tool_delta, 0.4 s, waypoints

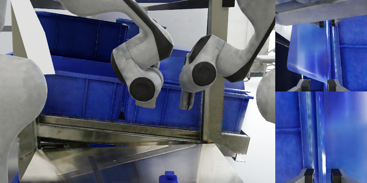R 179 257 1151, -4 31 95, 15 -94 31, 22. L 55 216 1094, 15 6 99, -15 99 -3, 24. Camera 451, 0 24 97, 100 0 0

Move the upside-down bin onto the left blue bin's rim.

R500498500501500500478 L500500500500500500501
